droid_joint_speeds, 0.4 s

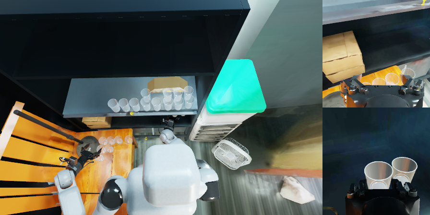R joints -50 79 -11 79 41 -8 58, 584 -148 68, 81 -31 -50, -36 -93 0, 54. L joints 114 -60 -83 -114 -28 23 54, 297 440 250, 74 -33 -58, -39 -92 1, 88. Camera -3 -12 1447, 43 -1 -90, -6 -100 -1

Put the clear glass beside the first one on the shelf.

[0.06, -0.05, -0.12, -0.09, 0.10, 0.12, 0.00, 0.52, 0.00, 0.00, 0.00, 0.00, 0.00, 0.00, 0.00, 0.00]
